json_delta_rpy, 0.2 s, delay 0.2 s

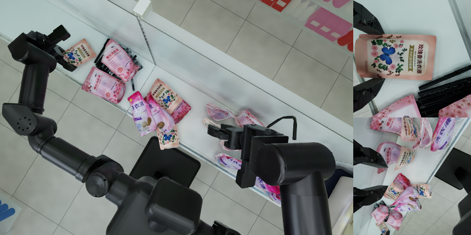R 353 -21 289, 5 40 -92, -51 80 32, 45. L 300 749 8, 10 -5 -99, -38 -92 0, 94. Camera 265 93 989, 7 4 -100, 51 -86 0

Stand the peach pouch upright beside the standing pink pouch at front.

{"left": {"position": {"x": -3.5, "y": -16.7, "z": 27.0}, "rotation": {"roll": 0.7, "pitch": -2.8, "yaw": -0.9}, "grip": 0.52}}
